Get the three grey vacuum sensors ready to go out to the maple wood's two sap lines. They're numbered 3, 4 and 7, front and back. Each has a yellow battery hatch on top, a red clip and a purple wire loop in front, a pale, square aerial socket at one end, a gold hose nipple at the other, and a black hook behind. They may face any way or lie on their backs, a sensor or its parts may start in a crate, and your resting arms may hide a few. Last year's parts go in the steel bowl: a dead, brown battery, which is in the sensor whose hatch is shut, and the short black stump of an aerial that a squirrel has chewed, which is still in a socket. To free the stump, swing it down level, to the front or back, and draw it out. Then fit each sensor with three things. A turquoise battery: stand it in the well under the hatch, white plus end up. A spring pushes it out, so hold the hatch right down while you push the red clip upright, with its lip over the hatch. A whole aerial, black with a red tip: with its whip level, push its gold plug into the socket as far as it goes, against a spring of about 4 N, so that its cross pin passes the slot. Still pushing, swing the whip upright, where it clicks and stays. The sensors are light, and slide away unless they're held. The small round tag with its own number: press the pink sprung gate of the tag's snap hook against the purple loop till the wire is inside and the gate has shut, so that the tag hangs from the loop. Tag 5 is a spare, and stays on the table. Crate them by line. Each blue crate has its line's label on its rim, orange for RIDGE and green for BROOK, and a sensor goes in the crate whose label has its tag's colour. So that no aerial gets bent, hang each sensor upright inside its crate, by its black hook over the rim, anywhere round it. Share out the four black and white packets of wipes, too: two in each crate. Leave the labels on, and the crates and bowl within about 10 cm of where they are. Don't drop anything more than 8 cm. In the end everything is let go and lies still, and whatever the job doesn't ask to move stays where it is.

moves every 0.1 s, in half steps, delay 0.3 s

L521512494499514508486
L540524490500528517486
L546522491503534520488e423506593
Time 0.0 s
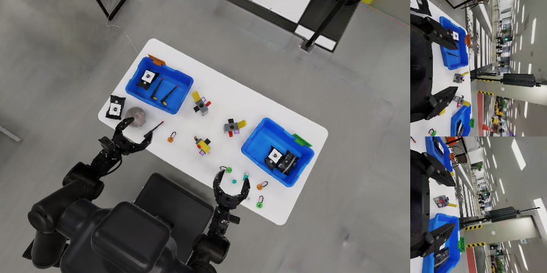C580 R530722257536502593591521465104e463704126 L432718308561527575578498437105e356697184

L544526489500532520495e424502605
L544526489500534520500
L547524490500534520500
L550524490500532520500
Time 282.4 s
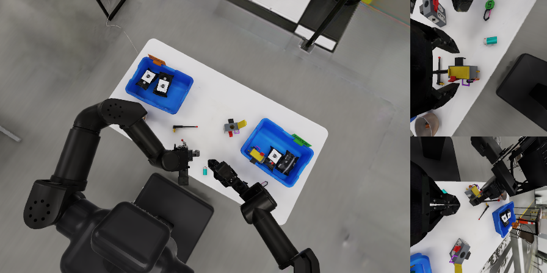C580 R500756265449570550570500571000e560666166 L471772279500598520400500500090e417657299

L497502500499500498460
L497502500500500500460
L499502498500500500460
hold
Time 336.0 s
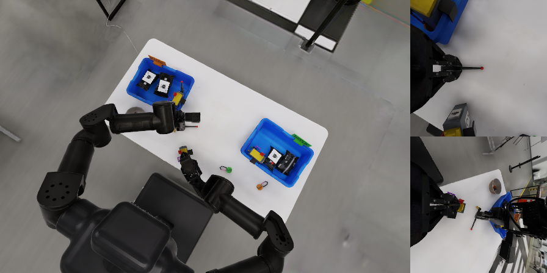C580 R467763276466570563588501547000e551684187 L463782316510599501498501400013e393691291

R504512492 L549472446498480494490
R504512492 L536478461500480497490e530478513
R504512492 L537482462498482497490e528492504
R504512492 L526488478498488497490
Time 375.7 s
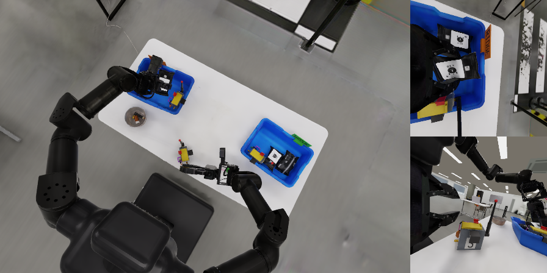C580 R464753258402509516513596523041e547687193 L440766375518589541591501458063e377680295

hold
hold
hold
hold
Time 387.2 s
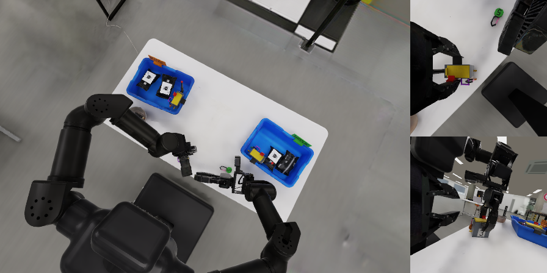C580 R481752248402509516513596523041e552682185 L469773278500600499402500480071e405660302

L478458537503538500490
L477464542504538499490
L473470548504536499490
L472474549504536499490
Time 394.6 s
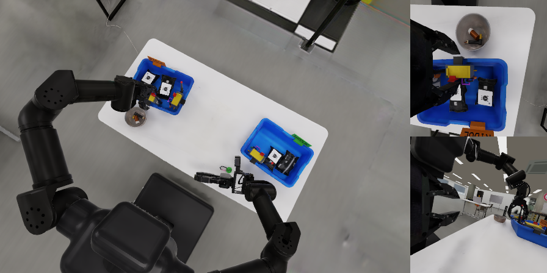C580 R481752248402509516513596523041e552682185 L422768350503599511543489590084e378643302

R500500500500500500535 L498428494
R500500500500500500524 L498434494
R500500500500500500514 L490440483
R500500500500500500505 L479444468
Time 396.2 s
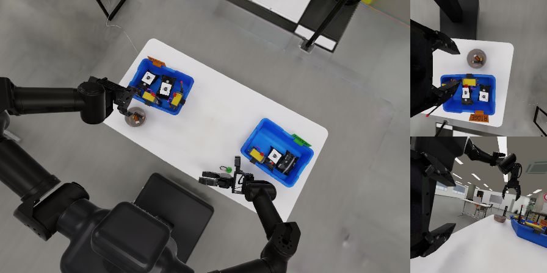C580 R481752248402509516513596523104e552682185 L412734332503599511542489590086e352626288

L496492488
L497490492
L493492490
L494494492
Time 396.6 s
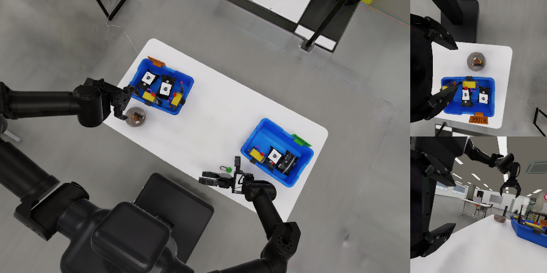C580 R481752248402509516513596523104e552682185 L410732329502600510542490590105e349628286

L498498497
Le494512499
Le494512499
hold
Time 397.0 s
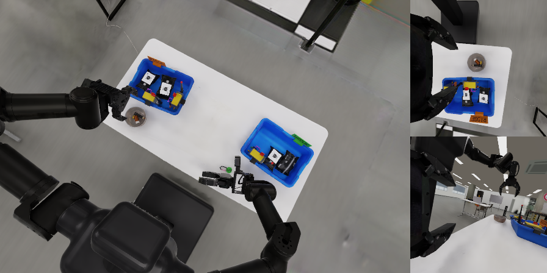C580 R481752248402509516513596523104e552682185 L409730327502599510543490590105e347629285

hold
hold
hold
hold
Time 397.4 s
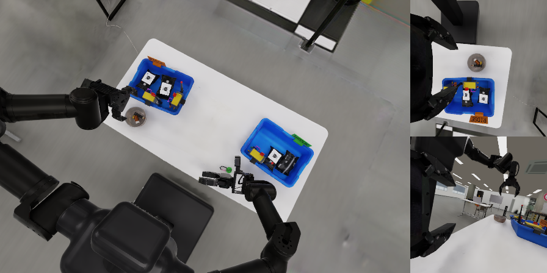C580 R481752248402509516513596523104e552682185 L409730327502599510542490590105e346630285

hold
hold
hold
hold
hold
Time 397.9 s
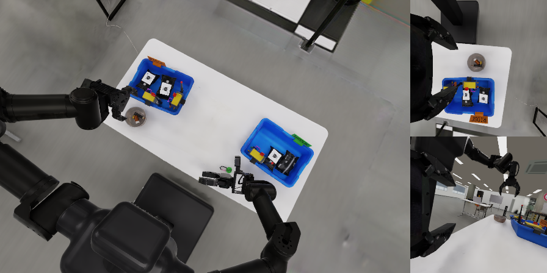C580 R481752248402509516513596523104e552682185 L409731327502599510543490590105e346630285

hold
hold
hold
hold
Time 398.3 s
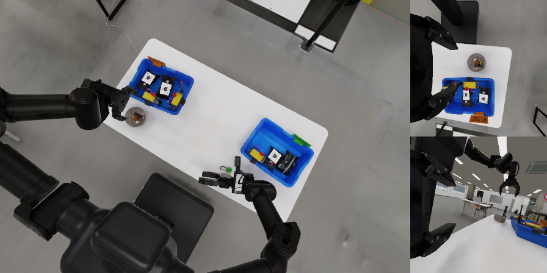C580 R481752248402509516513596523104e552682185 L409731327502599510543490590105e346630285

hold
hold
hold
hold
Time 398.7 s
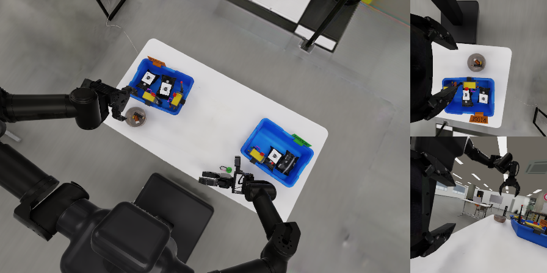C580 R481752248402509516513596523104e552682185 L409731327502599510543490590105e346630285

done
